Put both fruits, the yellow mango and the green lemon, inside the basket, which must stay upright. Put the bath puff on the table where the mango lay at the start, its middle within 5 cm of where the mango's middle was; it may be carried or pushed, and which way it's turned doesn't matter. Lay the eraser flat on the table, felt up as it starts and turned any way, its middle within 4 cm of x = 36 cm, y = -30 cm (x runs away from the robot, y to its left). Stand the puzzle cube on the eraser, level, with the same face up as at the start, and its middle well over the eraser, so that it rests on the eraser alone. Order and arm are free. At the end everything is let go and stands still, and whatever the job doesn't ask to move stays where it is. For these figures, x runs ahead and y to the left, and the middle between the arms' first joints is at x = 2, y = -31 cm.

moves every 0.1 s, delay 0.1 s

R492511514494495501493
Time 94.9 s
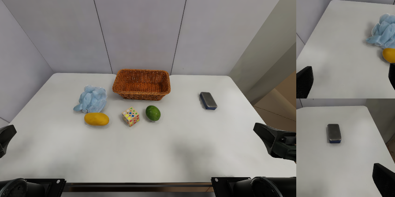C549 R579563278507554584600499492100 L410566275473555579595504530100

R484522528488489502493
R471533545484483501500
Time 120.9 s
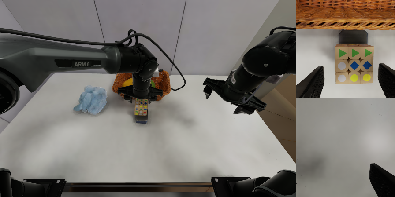C549 R568581312521594527575502434090 L493598327495597523600504504071

L432470532499489497500
L429480533499489498500
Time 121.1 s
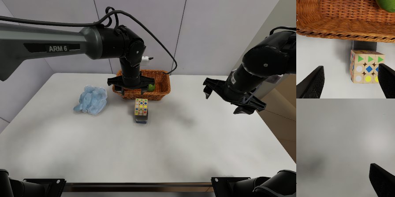C549 R568581312521594527575502434090 L483588333496597524599502512071

L428489532498490497500
L429495531497490497500
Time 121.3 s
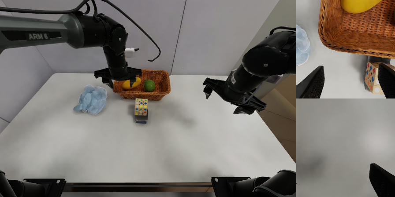C549 R568581312521594527575502434090 L474585338495597524599501517071

L429500531498491497500
L431502532498491497500
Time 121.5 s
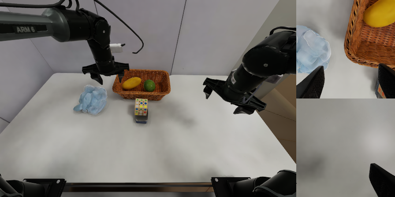C549 R568581312521594527575502434090 L459584344494597522597500525071

L433509535499491496500
L435515537499491496500
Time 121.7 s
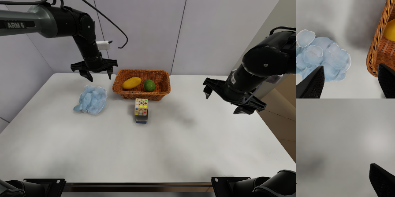C549 R568581312521594527575502434090 L447585349494598521595500530071

L444520533500492496500
L453522528500493496500
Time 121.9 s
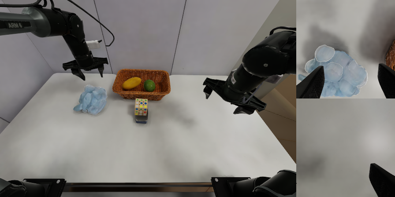C549 R568581312521594527575502434090 L436588355494598519593499536071

L473515518501496497500
L489506510501498497500
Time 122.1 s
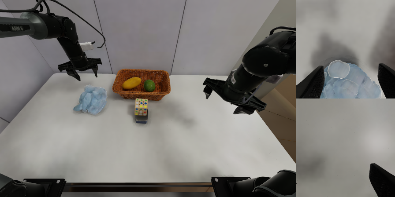C549 R568581312521594527575502434090 L428592359494598519592498539071

L499500505
L501498504
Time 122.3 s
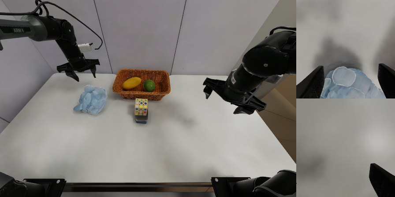C549 R568581312521594527575502434090 L427593359495598518591498540071

L500498504
L500498504
